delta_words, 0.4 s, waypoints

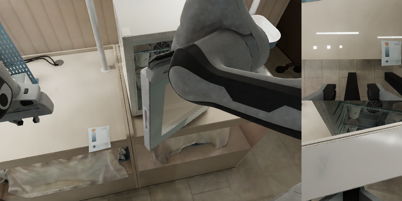R 80 407 417, -10 96 26, 91 -1 41, 0. L -419 582 374, 0 100 0, 98 0 21, 39. Camera 833, 0 78 62, 100 0 0

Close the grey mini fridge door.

R left 53 up 22 away 57 tipaway 1 cw 4 tipleft 1 L right 0 open 1
